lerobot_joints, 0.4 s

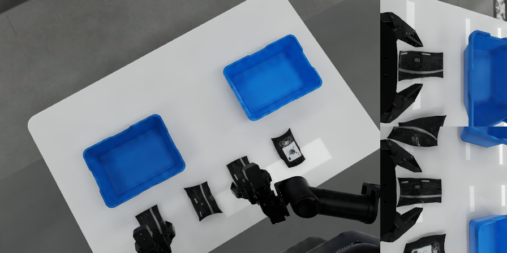R joints 7 -27 46 -117 -73 33 -74, 250 -61 21, 41 -1 -91, -3 -100 -1, 99. L joints 13 79 -48 -119 84 6 38, 250 328 19, 41 -1 -91, -2 -100 0, 100. Camera 365 109 1167, 13 -7 -99, -48 -87 0
{"right_j1.pos": 6.9, "right_j2.pos": -27.1, "right_j3.pos": 45.5, "right_j4.pos": -116.6, "right_j5.pos": -73.4, "right_j6.pos": 32.8, "right_j7.pos": -73.6, "right_grip.pos": 100, "left_j1.pos": 12.6, "left_j2.pos": 79.3, "left_j3.pos": -47.6, "left_j4.pos": -118.6, "left_j5.pos": 83.6, "left_j6.pos": 5.6, "left_j7.pos": 38.2, "left_grip.pos": 100}

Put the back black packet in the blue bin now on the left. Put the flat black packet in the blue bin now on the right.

{"right_j1.pos": 8.1, "right_j2.pos": -25.8, "right_j3.pos": 44.2, "right_j4.pos": -115.0, "right_j5.pos": -71.3, "right_j6.pos": 33.7, "right_j7.pos": -71.6, "right_grip.pos": 100, "left_j1.pos": 12.2, "left_j2.pos": 77.6, "left_j3.pos": -47.9, "left_j4.pos": -116.6, "left_j5.pos": 82.7, "left_j6.pos": 6.3, "left_j7.pos": 37.6, "left_grip.pos": 100}
